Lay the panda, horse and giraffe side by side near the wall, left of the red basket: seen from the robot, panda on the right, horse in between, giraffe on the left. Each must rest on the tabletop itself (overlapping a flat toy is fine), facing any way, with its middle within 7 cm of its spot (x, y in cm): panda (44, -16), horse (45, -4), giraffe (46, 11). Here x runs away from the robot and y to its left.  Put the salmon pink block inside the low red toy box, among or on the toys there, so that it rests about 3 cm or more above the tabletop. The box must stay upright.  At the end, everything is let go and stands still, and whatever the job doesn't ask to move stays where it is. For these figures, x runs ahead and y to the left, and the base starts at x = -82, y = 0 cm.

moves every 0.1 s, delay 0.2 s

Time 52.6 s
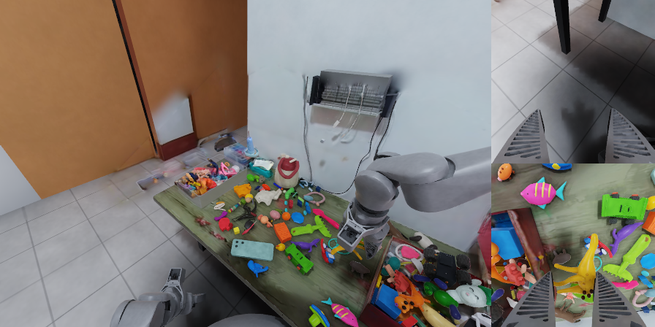C534 R588641350523595522437497578076e627523285 L445715342500588548600500501119e437609225 E500533

R526491562505504498500
R526498560504504497500
R526508556502504497500
R525514555502504498500
R525520554502503498500
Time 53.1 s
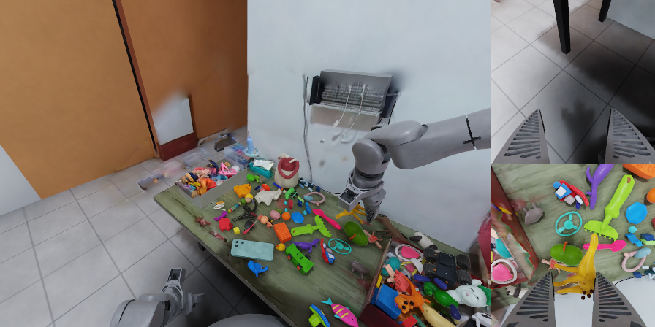C534 R602636379529592526444494582075e621522293 L445715342500588548600500501119e437609225 E500533

R524525552502503498500
R519537544502503498500
R515548536501502498500
R507552519
R501550507
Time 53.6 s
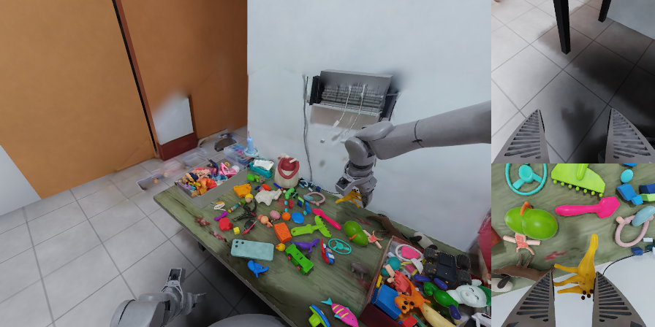C534 R615647405534590528449492586075e610534306 L445715342500588548600500501119e437609225 E500533

R497538501
R496527500e490524500
R495516500
R498512498
R498506500500500500524
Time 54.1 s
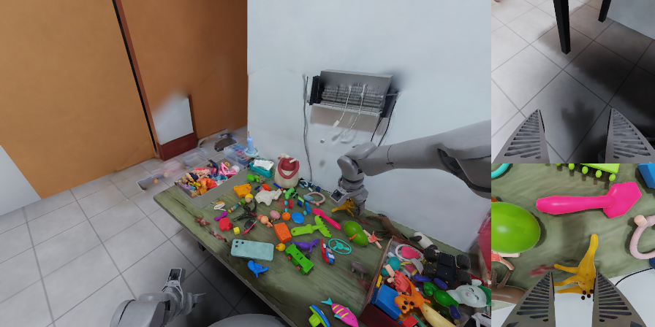C534 R616664409535590528449493586075e601549310 L445715342500588548600500501119e437609225 E500533

R497503502501500501524
R497501502501500501515
R497501502
R498500502
R498500502
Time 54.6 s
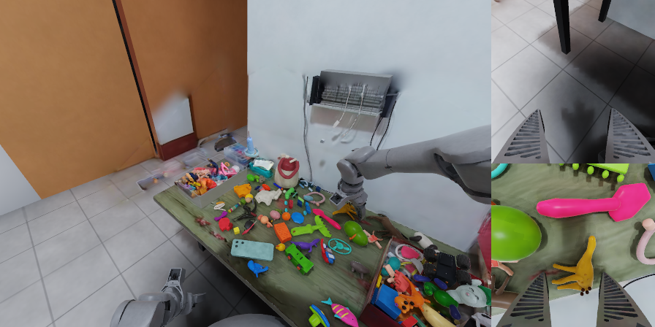C534 R616666408535590528449493586097e600551310 L445715342500588548600500501119e437609225 E500533

R498500502
hold
hold
hold
hold
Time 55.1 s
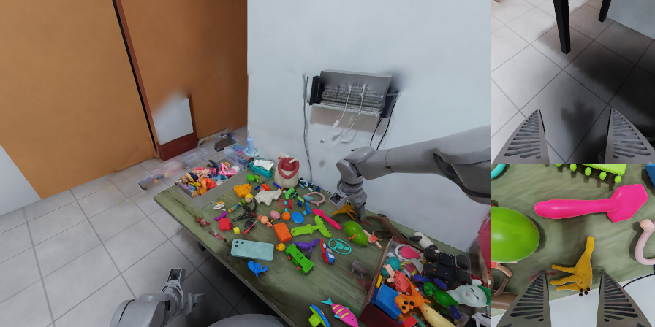C534 R616667409534590528449493586097e601550309 L445715342500588548600500501119e437609225 E500533

R500489500
R501478499
R503457500
R505443500
R504446503
R505457502
R504478500
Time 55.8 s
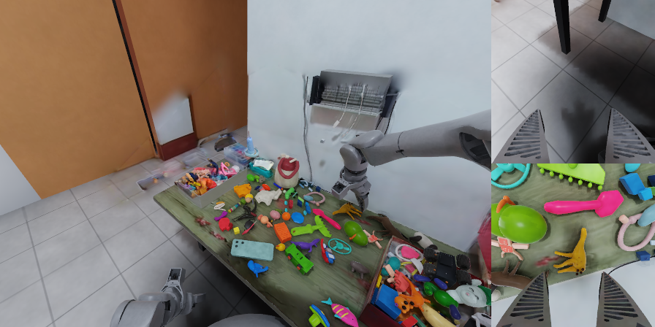C534 R615651408534590528449493586097e605541309 L445715342500588548600500501119e437609225 E500533

R504491499
R503499498
R503500497
R503500497
R503500497
R503499499
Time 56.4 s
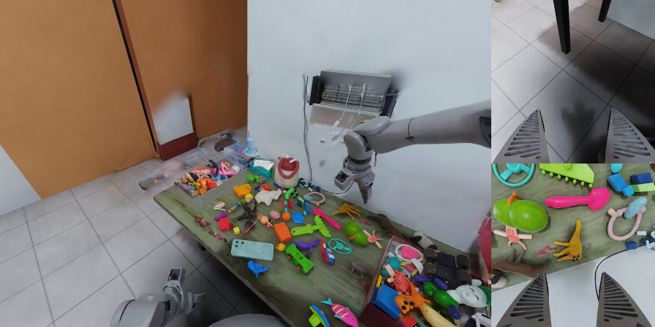C534 R615643409534590528449492586097e607535308 L445715342500588548600500501119e437609225 E500533

hold
hold
hold
hold
hold
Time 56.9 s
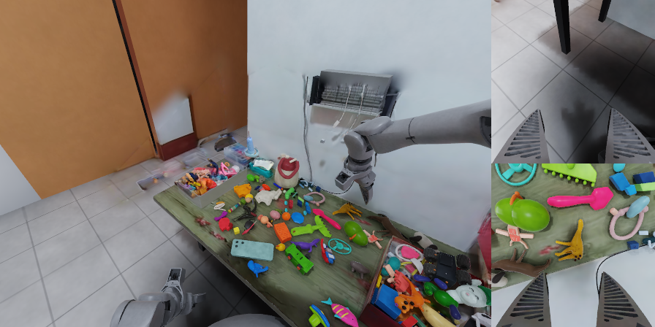C534 R616643409534590528449492586097e607535308 L445715342500588548600500501119e437609225 E500533

hold
hold
hold
hold
hold
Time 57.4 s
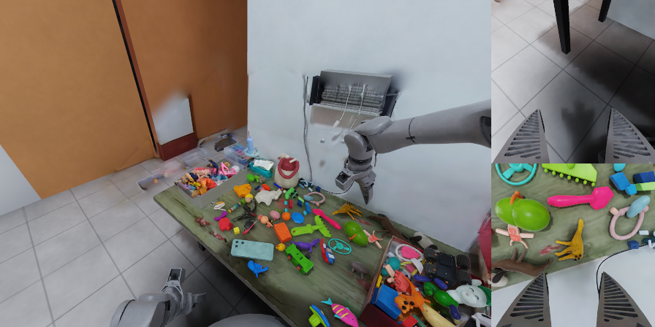C534 R616643409534590528449492586097e608535308 L445715342500588548600500501119e437609225 E500533

hold
hold
hold
hold
hold
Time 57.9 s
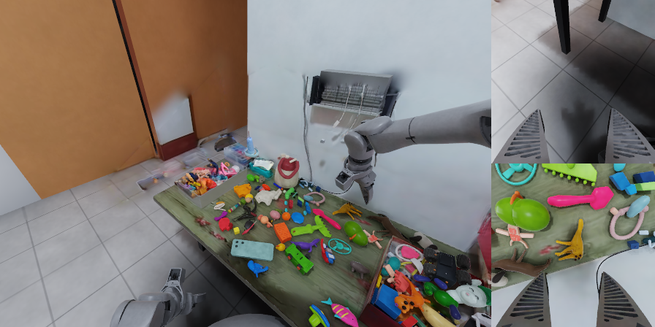C534 R616643409534590528449493586097e608535308 L445715342500588548600500501119e437609225 E500533

done
